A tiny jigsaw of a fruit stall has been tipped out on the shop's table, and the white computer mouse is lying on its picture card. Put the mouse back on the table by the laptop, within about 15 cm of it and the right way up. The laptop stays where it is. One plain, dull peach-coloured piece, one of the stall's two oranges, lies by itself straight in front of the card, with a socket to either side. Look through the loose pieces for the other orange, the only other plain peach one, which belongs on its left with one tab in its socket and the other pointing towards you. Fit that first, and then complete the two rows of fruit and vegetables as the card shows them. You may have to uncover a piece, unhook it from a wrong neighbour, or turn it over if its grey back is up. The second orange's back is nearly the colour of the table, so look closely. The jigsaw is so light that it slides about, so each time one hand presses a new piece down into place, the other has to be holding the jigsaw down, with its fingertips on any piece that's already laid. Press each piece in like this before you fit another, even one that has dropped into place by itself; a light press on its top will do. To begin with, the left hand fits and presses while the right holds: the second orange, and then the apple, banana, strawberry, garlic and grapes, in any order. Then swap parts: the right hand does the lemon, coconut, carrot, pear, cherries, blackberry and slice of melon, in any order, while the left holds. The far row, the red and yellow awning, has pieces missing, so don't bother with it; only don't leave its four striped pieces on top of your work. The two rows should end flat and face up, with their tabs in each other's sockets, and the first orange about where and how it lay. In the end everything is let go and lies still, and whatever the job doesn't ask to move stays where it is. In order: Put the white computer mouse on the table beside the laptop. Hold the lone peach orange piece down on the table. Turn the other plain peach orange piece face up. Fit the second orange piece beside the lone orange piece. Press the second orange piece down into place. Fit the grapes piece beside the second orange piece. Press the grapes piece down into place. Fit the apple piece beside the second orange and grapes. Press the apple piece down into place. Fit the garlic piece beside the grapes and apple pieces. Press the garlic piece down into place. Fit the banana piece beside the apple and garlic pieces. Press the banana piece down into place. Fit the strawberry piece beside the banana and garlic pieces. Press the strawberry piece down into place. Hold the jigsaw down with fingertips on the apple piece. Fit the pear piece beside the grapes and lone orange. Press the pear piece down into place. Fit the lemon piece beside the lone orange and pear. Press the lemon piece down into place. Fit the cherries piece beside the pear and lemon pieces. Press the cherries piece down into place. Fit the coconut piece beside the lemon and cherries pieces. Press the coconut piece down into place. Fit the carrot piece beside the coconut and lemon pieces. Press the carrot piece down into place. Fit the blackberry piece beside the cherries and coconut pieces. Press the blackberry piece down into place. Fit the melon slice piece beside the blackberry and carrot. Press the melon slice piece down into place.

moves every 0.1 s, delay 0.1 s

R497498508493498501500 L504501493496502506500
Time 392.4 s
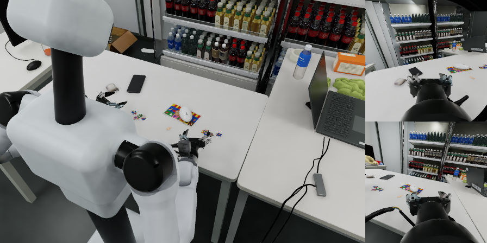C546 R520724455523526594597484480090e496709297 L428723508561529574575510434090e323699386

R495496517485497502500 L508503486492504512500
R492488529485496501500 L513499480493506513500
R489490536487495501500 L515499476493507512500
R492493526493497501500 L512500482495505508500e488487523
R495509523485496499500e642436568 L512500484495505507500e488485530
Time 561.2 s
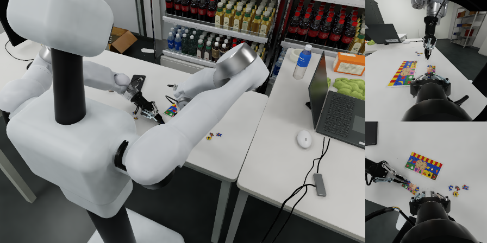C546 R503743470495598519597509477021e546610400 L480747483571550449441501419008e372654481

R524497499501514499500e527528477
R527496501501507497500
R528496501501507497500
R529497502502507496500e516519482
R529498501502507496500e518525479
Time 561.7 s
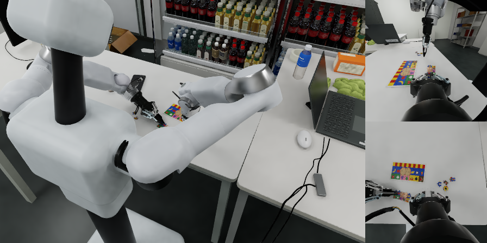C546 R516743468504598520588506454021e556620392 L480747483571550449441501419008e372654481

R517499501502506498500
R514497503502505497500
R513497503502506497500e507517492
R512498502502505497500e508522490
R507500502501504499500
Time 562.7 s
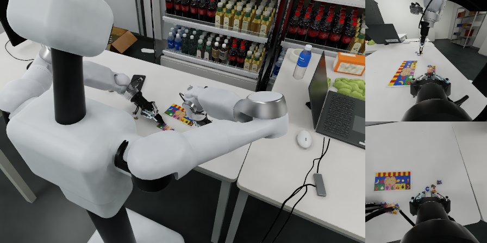C546 R528745467515597520581499442021e563636383 L480747483571550449441501419008e372654481

R501499504
R502499504e502510496
R501498504e502509496
R501497504
R502496504
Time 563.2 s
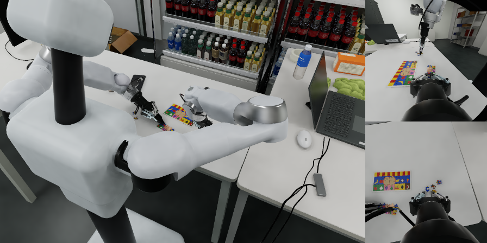C546 R528746467515597520581500442021e563639382 L480747483571550449441501419008e372654481

R502496504
R502496504
R502498502
R501498501
hold
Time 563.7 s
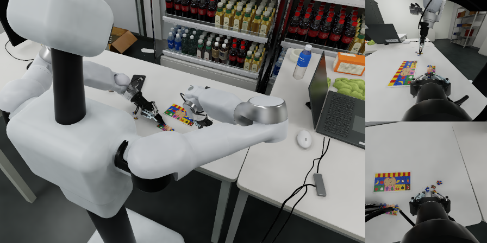C546 R529745467515597520581500441022e563639382 L480747483571550449441501419008e372654481

hold
hold
hold
R500501501501498500500
R500503501501497500500
R500504499500496500500
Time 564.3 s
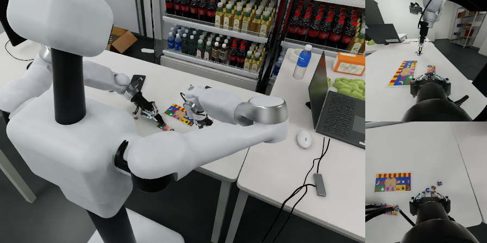C546 R529745468515596522582500442022e563639381 L480747483571550449441501419008e372654481

R501505499499496500500e502510495
R501506498e502513495
R500506500
R499505500
R500504499
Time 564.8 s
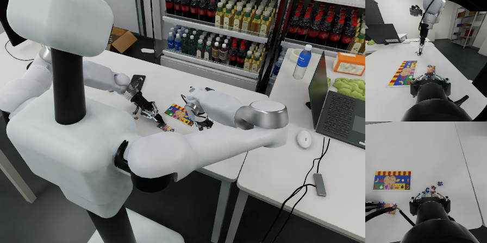C546 R529747468514597521584500445022e564642380 L480747483571550449441501419008e372654481

R499503500
R499502500e500506498
Re501506498
hold
hold
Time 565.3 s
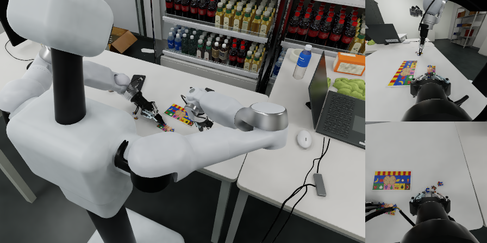C546 R529747468514597522584500445022e564643380 L480747483571550449441501419008e372654481

hold
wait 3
R500501499500500500490
R500501499500500500490
R500501499500500500493
hold
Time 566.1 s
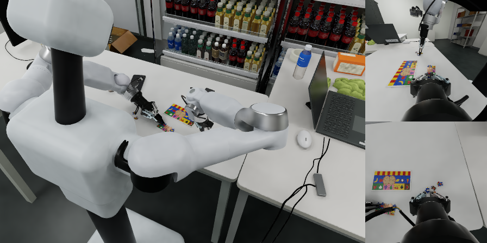C546 R529747468514597522584500446014e564643379 L480747483571550449441501419008e372654481

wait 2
R499496500
R498491500
R497491501498492499500
R497491503497484498500
R496492504496482498500e499496503
R494494504496482498500e498495506
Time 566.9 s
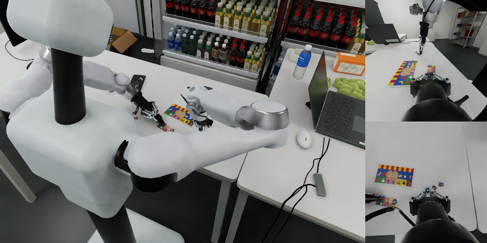C546 R528746467512597519591497459014e564641380 L480747483571550449441501419008e372654481

R492494506497482499500
R493494505496482498500
R494495504496482498500
R492496505497482499500e480440530
R498495504497482497500e470427536
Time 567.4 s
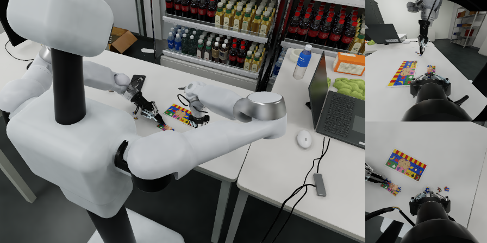C546 R521745468506599515600495492014e561634385 L480747483571550449441501419008e372654481

R504494503497481495500
R502495503497481496500
R498497502496482498500e464460525
R498496503497482498500e467468522
R500496504497481498500
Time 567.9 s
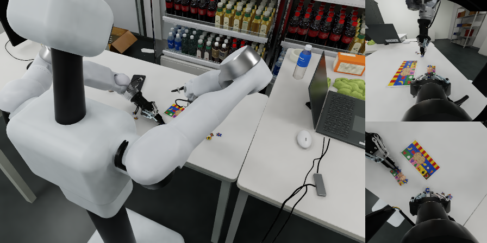C546 R517744468503599510596494527014e546609400 L480747483571550449441501419008e372654481

R497497503497482499500
R495497504498482500500e480488512
R494497504498481500500e476486514
R496497505498481499500
R495498505498482500500
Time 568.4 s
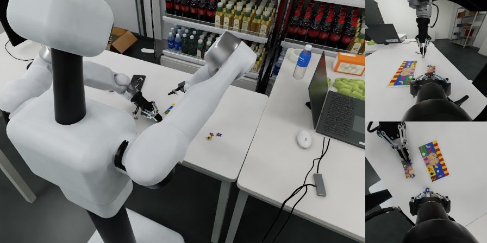C546 R514744469500600505581497559014e536603406 L480747483571550449441501419008e372654481

R493498504498482501500
R493498504499481501500
R493499504499481501500
R493499504498482501500
R492499504499482501500
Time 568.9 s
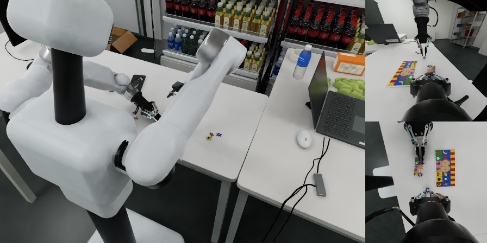C546 R510743469496600500556502583014e530602410 L480747483571550449441501419008e372654481

R493499504499481502500e503508502
R492499503499481502500e509512500
R489499506500482504500
R487498505499482504500
R491499505499482503500e507513501
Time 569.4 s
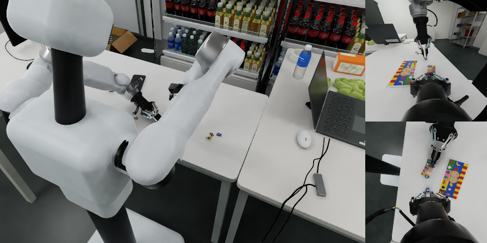C546 R506744470493600496524506597014e530606412 L480747483571550449441501419008e372654481

R492499504500481503500e512517499
R488499505500482505500
R487498505500482504500
R489499505500481504500e505515502
R489499505500481504500e510519500
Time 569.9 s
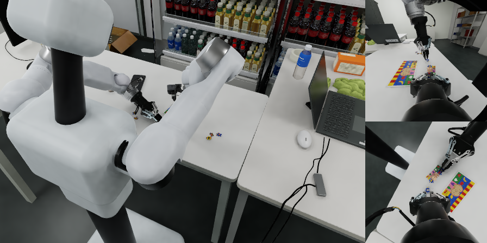C546 R502744470490599490489509599014e531612414 L480747483571550449441501419008e372654481

R488500506501483505500
R488499505501482505500
R490499504501482505500
R489499505501482505500e506520501
R491500504501483504500e508523500
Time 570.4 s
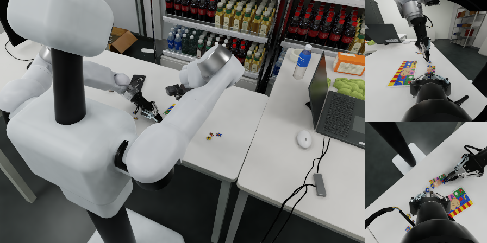C546 R498745471486598486456507590014e532618415 L480747483571550449441501419008e372654481

R488500505501485506500
R492499504501489504500
R494500504501487504500
R494500503501483505500e504520500
R495500504501490503500e508520497
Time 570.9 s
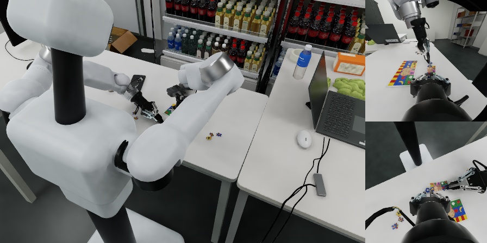C546 R495746471484597482433502574014e534625416 L480747483571550449441501419008e372654481

R494499504501498503500
R497499504
R499501503
R499500502e505508497
R499499502e505507497
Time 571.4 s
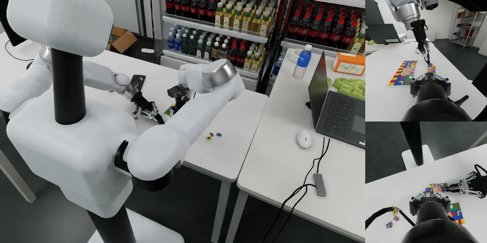C546 R494747472482597481429501570014e535631415 L480747483571550449441501419008e372654481

R498498502
R498498502
R499498502
R499498502
R499498502
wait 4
R500500501
R501500501500501500500
hold
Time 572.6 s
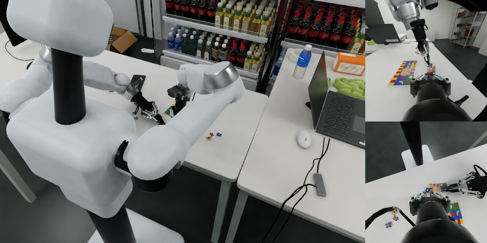C546 R493747472482597482429500571014e536633415 L480747483571550449441501419008e372654481

Re502505499
Re502505499
hold
hold
hold
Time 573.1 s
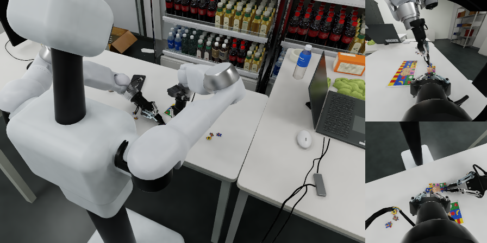C546 R493746472481597482430500571014e537633414 L480747483571550449441501419008e372654481

R501501499
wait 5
R500500499500500500505
R500500499500500500506
hold
hold
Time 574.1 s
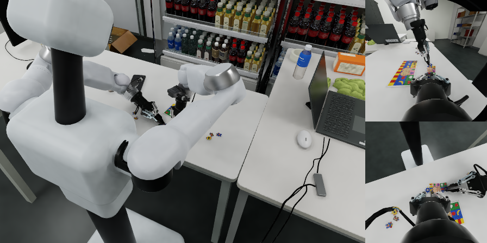C546 R493747472482597482430500571018e537633414 L480747483571550449441501419008e372654481

hold
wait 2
R500496500
R500493500
R498496499500500500488
R495501497500500500488
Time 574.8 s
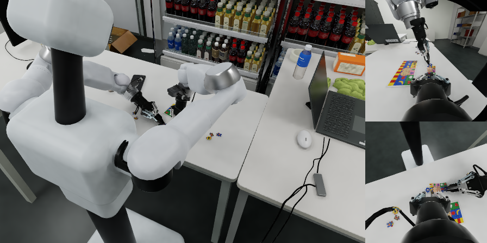C546 R494745472482597482430500571017e538633414 L480747483571550449441501419008e372654481

R495502497500500501492e505508497
R498503498e505510497
R499503499
R499504500
R500504500
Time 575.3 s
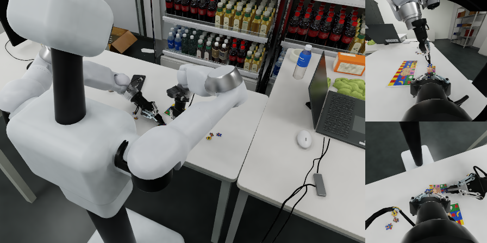C546 R492746471481597482430499571004e539635413 L480747483571550449441501419008e372654481

R499504500
R499503499
R500502499e502506498
Re502506498
R499501499
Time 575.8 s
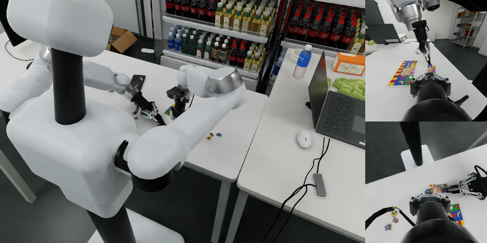C546 R492747471481597482430499571004e539636413 L480747483571550449441501419008e372654481

hold
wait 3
R500495504501500499500
R500489508502500499500
R513488506503507499519
R524489502504514499519
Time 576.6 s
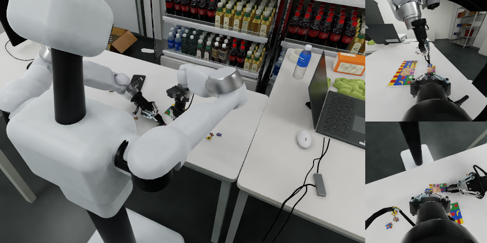C546 R493746472482597484431499572006e540636412 L480747483571550449441501419008e372654481

R534493497503515500513
R535494495502513500500
R534496495501512500500
R519497498496529498500e515504484
R506498500491547496500e510508489
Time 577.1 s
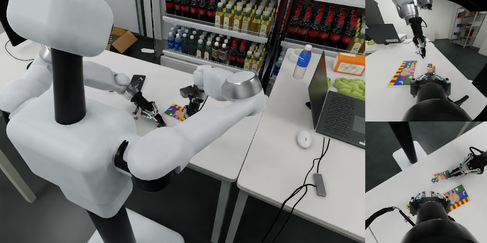C546 R509743471480598492456498590021e551633401 L480747483571550449441501419008e372654481

R511497498495534499500
R527497496500517501500
R535497497502512501500
R534497498502512500500
R535497497502512501500
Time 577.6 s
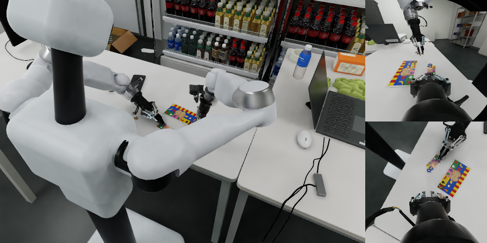C546 R520743469479598497500504600021e557635392 L480747483571550449441501419008e372654481

R534498497502511501500
R535499497502512501500
R532499497502511501500
R530499498501510501500
R522499499501508501500
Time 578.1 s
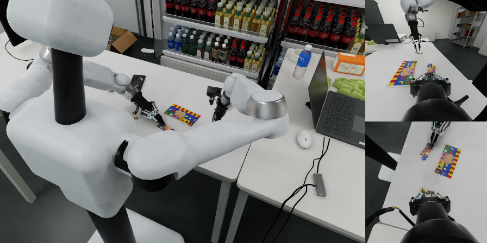C546 R536743467477597504520501598021e563636382 L480747483571550449441501419008e372654481

R518500500501508501500e506507487
R515500500502509501500
R512500500502508501500
R509499500501506501500
R506499501501505501500
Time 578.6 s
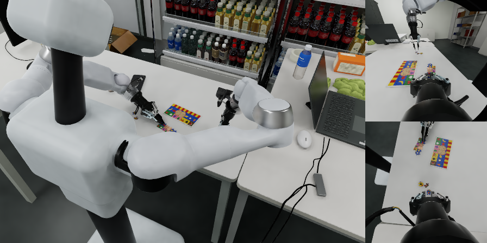C546 R544744466477597508533500594021e565638377 L480747483571550449441501419008e372654481

R507500501501503501500
R508501500
R506500501
R503500501
R502502501
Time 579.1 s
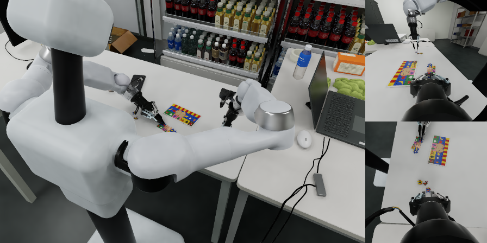C546 R547745466476597510536500593021e566639375 L480747483571550449441501419008e372654481

R501501502
R501499502
R500498502
R500498502
R500498502
R500498502
R500499502
R500499502
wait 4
R500501500
R500503501
R500505500
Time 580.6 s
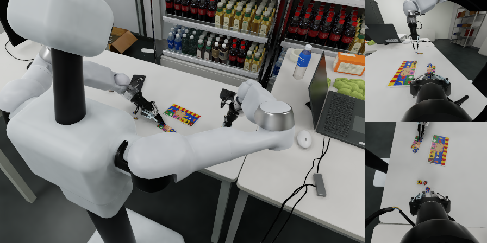C546 R547745466476597510537500593021e566639376 L480747483571550449441501419008e372654481

R499507499
R500505499
R500503499
hold
hold
